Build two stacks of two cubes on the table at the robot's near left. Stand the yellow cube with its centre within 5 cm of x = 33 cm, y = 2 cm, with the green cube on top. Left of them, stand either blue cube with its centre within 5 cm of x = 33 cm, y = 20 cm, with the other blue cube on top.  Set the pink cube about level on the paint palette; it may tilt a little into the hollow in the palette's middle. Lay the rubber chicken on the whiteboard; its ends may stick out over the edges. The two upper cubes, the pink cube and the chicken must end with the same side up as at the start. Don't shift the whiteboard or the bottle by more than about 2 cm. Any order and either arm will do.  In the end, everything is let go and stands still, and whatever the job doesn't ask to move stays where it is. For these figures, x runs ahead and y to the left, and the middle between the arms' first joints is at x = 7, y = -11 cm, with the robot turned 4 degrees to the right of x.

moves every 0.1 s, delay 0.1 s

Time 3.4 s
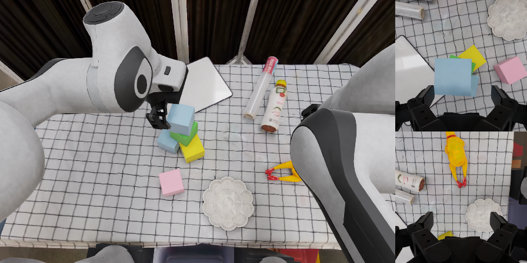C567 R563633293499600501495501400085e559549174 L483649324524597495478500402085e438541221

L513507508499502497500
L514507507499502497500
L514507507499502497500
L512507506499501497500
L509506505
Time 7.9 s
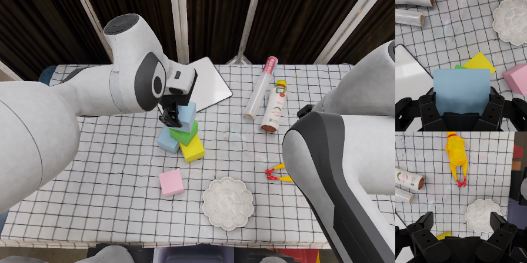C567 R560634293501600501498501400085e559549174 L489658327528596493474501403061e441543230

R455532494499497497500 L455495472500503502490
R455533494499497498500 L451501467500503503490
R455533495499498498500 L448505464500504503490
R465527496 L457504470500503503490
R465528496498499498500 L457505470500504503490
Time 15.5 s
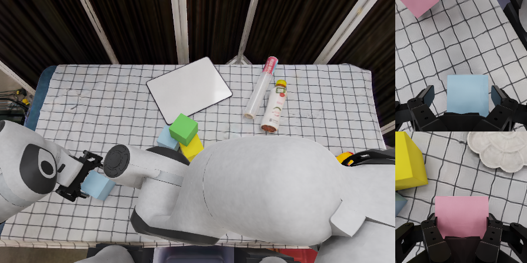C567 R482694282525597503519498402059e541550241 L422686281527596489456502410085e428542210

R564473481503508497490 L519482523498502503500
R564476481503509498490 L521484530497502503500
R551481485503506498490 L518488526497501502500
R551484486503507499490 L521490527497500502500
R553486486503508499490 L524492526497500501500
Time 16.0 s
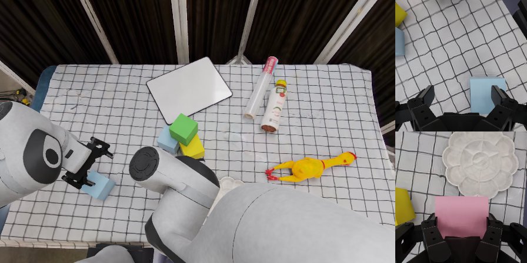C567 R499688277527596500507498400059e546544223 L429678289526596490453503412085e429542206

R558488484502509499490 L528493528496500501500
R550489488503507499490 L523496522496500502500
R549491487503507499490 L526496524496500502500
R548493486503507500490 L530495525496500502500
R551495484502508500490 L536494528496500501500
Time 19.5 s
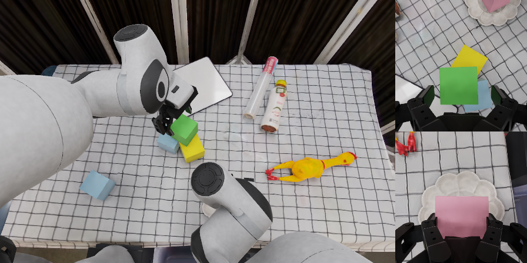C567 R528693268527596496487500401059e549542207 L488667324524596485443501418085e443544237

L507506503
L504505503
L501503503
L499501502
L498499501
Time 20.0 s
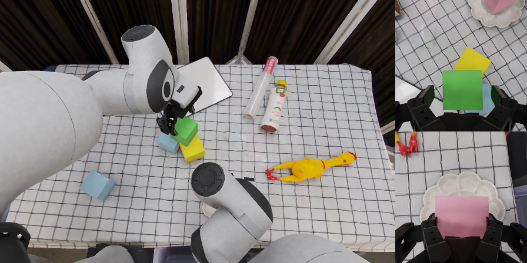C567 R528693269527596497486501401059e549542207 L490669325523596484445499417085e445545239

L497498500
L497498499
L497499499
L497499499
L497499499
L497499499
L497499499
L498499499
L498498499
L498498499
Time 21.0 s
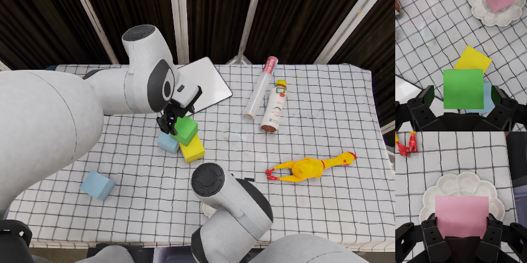C567 R528693268527596497487501401059e549542207 L490669325523596484444499417085e445545239

L499498498
L499499498
L499499498
L499500498
L499500498
L499501497
L499501497
L499500498
hold
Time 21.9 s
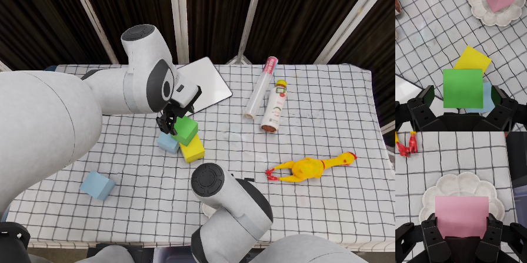C567 R528693268527596497487501401059e549542207 L490669325523596484444500417085e444545239

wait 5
L502510501
L504519502500498500500
L504530502
L505539503
L507543504
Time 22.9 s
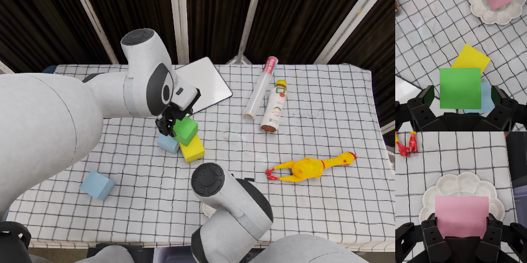C567 R529693268527596497487501401059e549542207 L489672324522596485445499416085e445545240

L508543505
L509530506
L509518506500500497500
L508509506500501496500
L509504507501501496500
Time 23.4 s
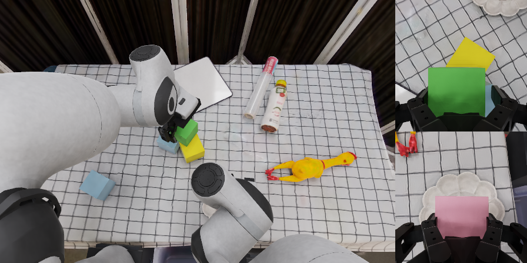C567 R529693268527596497487501401059e549542207 L489682324520597484446497416085e447547246

R499500500500500500526 L509503507501501496460
R499500500500500500526 L508502507501501496460
R499499500500500500526 L508502507500501496460
R499499500500500500519 L507503506500501497460
R502492498500500500507 L507503505500500497460
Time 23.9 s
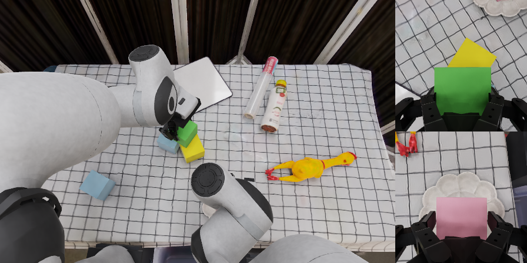C567 R528693268527596497487501401081e550542206 L489682324521597485446499416061e447548246

R504486497 L506503505500500497460
R503471498 L505496504500500498460
R502459500 L503489504
R501463501 L502488503
R493469513503496503500 L498481502
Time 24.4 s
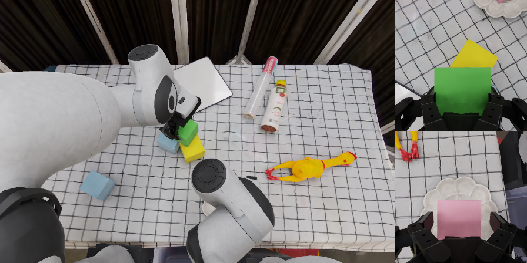C567 R529686268528596495487499401085e552543198 L490682325523596486446500416061e447547245

R487479523502492505500 L494474500
R480491532500490506500 L484473502
R475499538498490507500 L475474504
R472506542498489507500 L467479505
R477512536497491506500 L470485503
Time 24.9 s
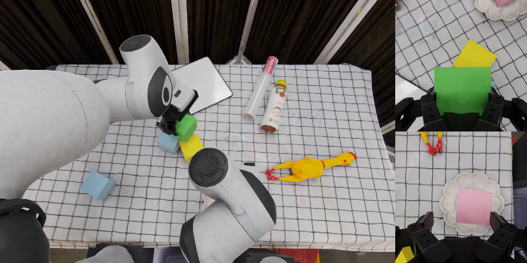C567 R524676276523597503499503400085e555544191 L487675326525596486447501415061e445546243

R477518538496491506500 L466490504
R476521541496490506500 L462492505
R473522546496488507500 L456494506499502502490
R477521539496490506500 L462494504
R476523540495490506500 L465494504
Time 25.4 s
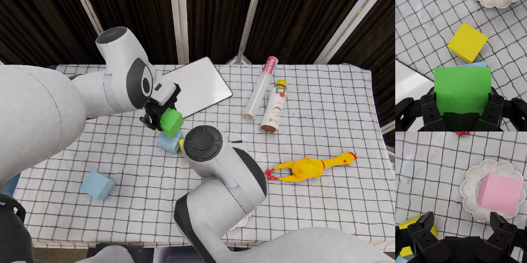C567 R516676289516599505513503401085e552542205 L475673329525596486447501415061e442545242

R475524542496489507500 L468494504499502502490
R473524545496488507500 L469495504499502502490
R477523539496490507500 L474495503499502502490
R479523536496491506500 L478496502499502502490
R481523533497492506500 L483496501499502502490
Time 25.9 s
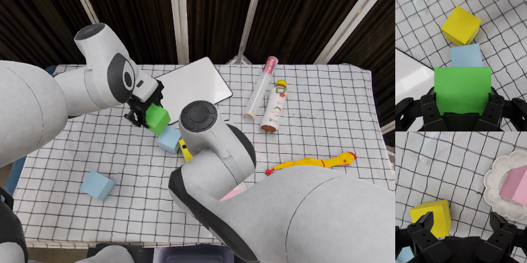C567 R508679301508600504526501404085e551543221 L465673331525596486447502415061e440545242

R482522531497492505500 L486497501499502502490
R484521528498493505500 L488497500499502502490
R486520525498495504500 L489497500499502502490
R489519521498496503500 L490497500499502502490
R491518519498497503500 L491497500498502502490
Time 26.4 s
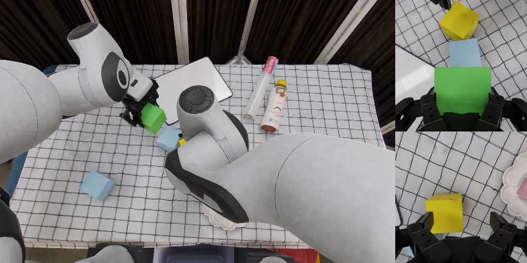C567 R503681309504600502535501406085e550545231 L462673332526596487447502415061e440545242

R492517517499497503500 L492497499498502503490
R493517516499497503500 L493497499498502503490
R493517516499497503500 L493498500499502503490
R492517516499497503500 L494498500499502502490
R494516514499498502500 L495498500
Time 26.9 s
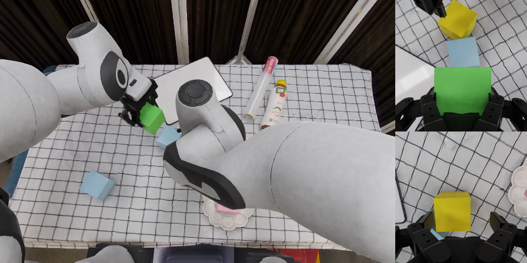C567 R501682312502600501539500408085e550546235 L461673332524596486446501416061e439545242

R495516512 L497498500
R496516509
R497515508
R498515507
R498515507
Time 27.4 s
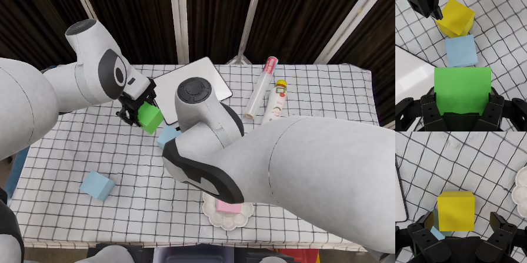C567 R500683313501600501540501408085e550547237 L460672332523596485445500416061e439545242

R497514507
R497512504
R497508502
R498503500
R498498499
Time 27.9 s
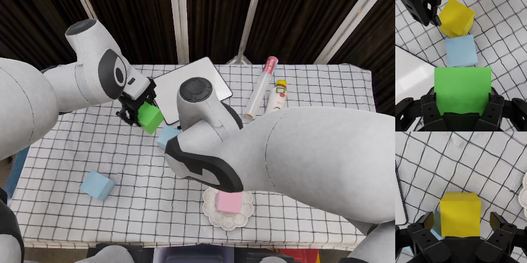C567 R499687316500600500540500408085e550549242 L460672332523596485445500416061e439545242

R499496498
R500495498
R501496497
R502496498
R503496498
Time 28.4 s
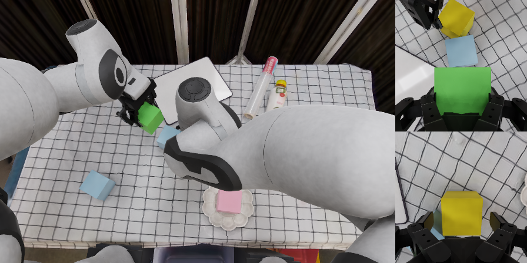C567 R498687316500600500540500408085e549549243 L460672332523596485445500416061e439545242

R503496498
R503496498
R503497498
R503498497
R503499496
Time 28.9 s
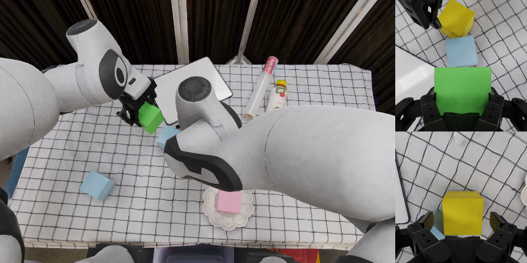C567 R498686316500600501540501408085e550549242 L460672332523596485445500416061e439545242

R503500496
R502500497
hold
hold
hold
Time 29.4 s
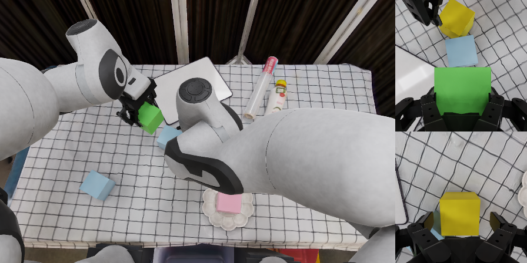C567 R499686315500600501540500408085e550548241 L460672332523596485446500416061e439545242

hold
R498509503
R496518506
R496530506
R495541506
R494547506
R494549506498500503500
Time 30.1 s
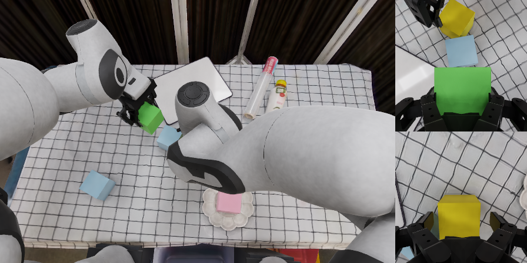C567 R500690315502600502540500408085e549550244 L460672332523596485446500416061e439545242

R493538506499499503500
R492525507
R491514509
R491509509
R492507509500500501460
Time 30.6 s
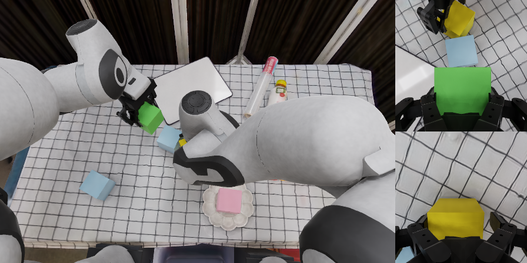C567 R500698314501600500540500408085e549553250 L460672332523596485446500416061e439545242

R493508508500500501460
R494508508500500501460
R494509507500500501460
R495509505499500501460
R496508503499500501460
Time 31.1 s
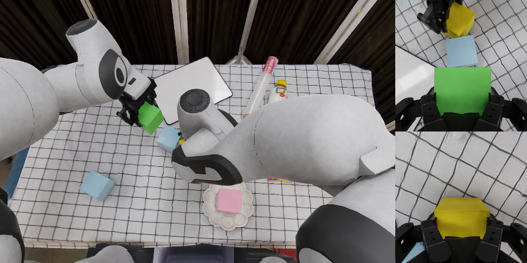C567 R499698316501600501540500409060e548553251 L460672332523596485446500416061e439545242

R498499500499500501460
R500491497
R500471496
R500452496
R499436494
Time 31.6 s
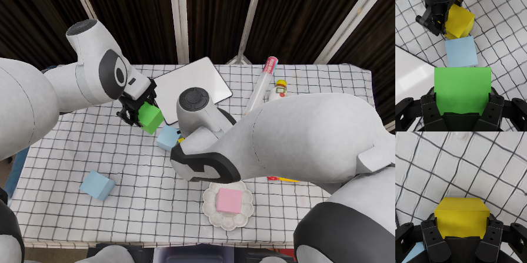C567 R498697317500600500540500408060e548553250 L460672332523596485446500416061e439545242

R501425491
R497431482501495499490
R493441474501492499490
R485460464500489500490
R480476457499488500490
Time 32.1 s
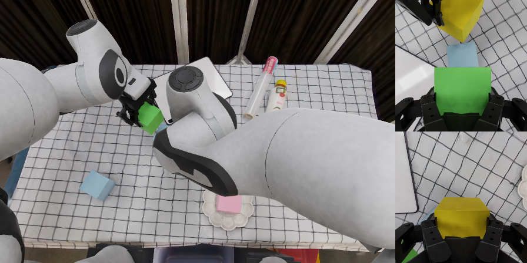C567 R493677316500600501542501409060e549547237 L460672332523596485446500416061e439545242

R483487458499489500490
R483497457499489499490
R483502457499488499490
R480505456499487500490
R488502466500490500490
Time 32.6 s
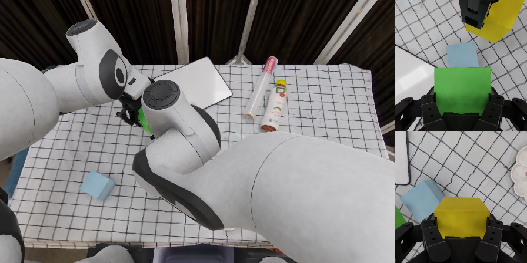C567 R483675304500600500554500416060e547545231 L460672332523596485446500416061e439545242

R487507469500490500490
R486512470501490500490
R482518467501488500490
R487516474500490500490
R487523474500492500490
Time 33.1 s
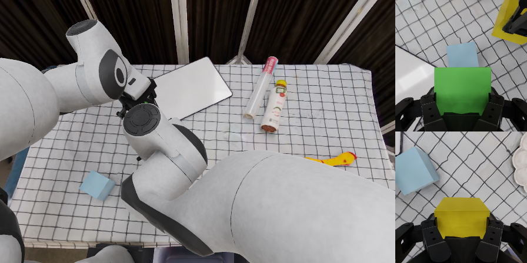C567 R475678293500600500564500423060e545546231 L460672332523596485446500416061e439545242

R487527477500492500490
R486530477500493500490
R489526479499494500490
R492525484499496500490
R497522490
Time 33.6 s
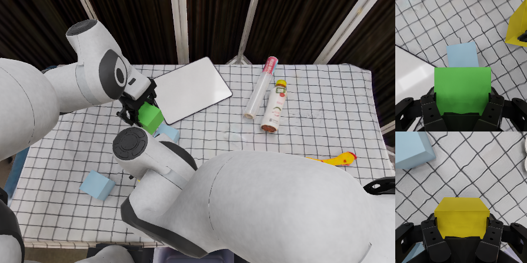C567 R469688285500600500571500429060e542548236 L460672332523596485446500416061e439545242

R499520494500498500490
R500517496
R500514497
R500509498
R500507499
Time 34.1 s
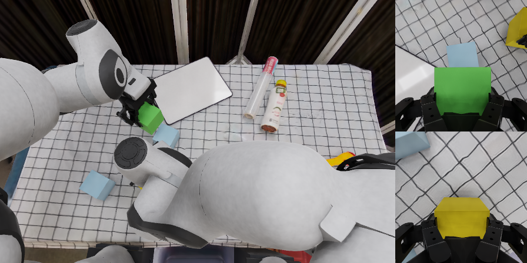C567 R468695283500600499572500431060e539551242 L460672332523596485446500416061e439545242

R500506500
R500507501
R501508501
R500507501
R500505501
